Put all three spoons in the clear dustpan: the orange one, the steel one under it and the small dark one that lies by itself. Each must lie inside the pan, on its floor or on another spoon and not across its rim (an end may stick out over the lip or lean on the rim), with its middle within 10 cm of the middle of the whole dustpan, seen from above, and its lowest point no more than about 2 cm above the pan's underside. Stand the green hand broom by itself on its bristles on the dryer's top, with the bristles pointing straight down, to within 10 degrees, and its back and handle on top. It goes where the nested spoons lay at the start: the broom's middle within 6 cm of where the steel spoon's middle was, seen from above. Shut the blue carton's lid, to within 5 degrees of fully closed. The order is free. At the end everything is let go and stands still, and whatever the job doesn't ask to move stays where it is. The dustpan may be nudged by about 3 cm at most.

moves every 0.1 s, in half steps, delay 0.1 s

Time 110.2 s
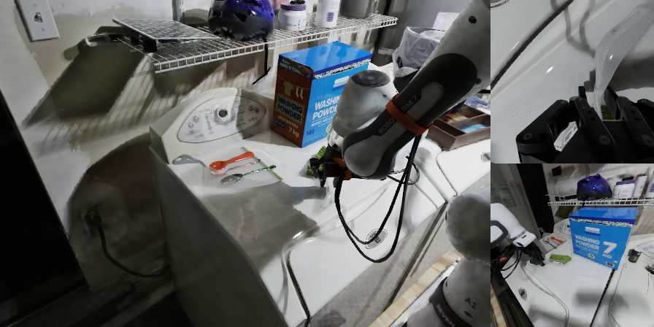C535 R563630413502596526400502503023e599491319

R496510499498500503482
R497510498498500503491
R497510498498500503491
R497510498498500503491
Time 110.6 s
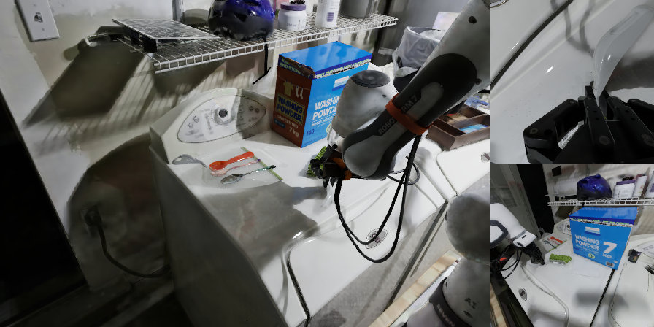C535 R563630413502596526400501503009e599491319

R497510498
R497510498
R497510498
R497510498
R498492496
R498474493
R488444486495494494492
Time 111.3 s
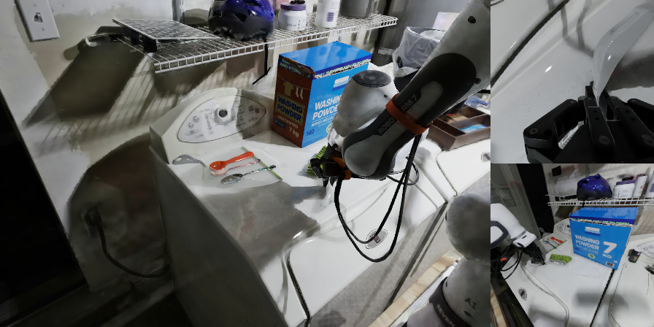C535 R563630413501596526400500503009e599491319

R479416477492486484492
R464404468490478473492
R454400461488470466492
R449408455487466461492
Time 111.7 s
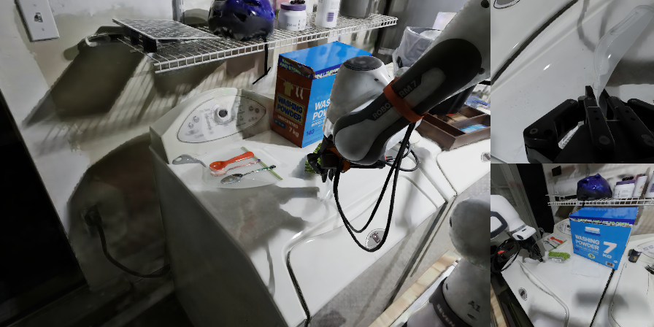C535 R560623411506597521400507497009e601491314

R446418452485464459492
R446426455485464457492
R448430459486464455492
R446432462488464452492
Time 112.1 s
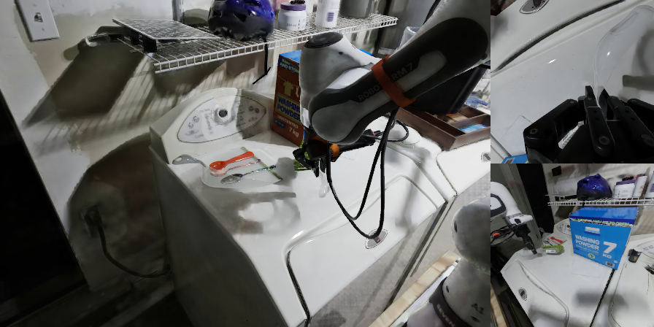C535 R552613403522596516405525479009e601492309

R443438466491464451492
R440442466491464451492
R438446467493464452492
R438448467493464452492
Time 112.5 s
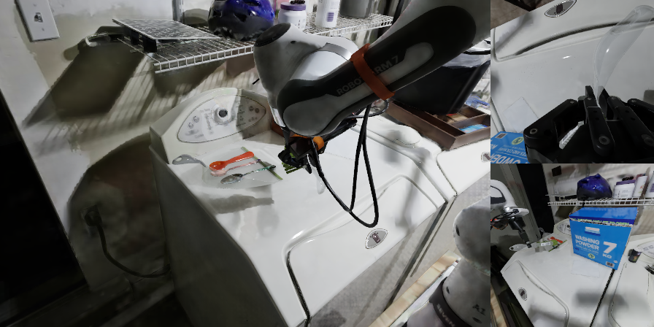C535 R544606397540590518419544462009e598491312

R437450468494466451492
R435452470497466450492
R433454470501466451492
R431458472506468452492
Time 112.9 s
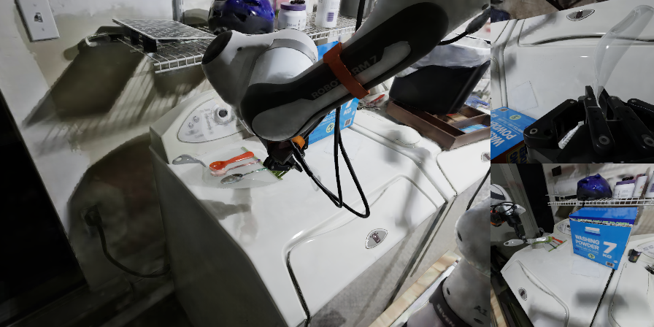C535 R536600391556579525440560447009e592492321

R429460472509468454492
R427466471512470454492
R424470469512470454492
R422476467513470455492
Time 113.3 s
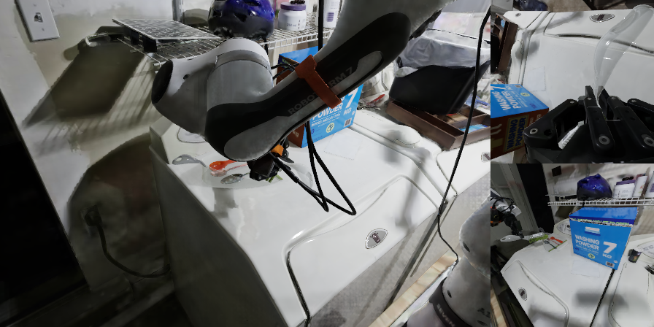C535 R528596386567563539466572440009e584495333

R420482466515470456492
R422488465519470457492
R423490463522470459492
R427492464524472463492
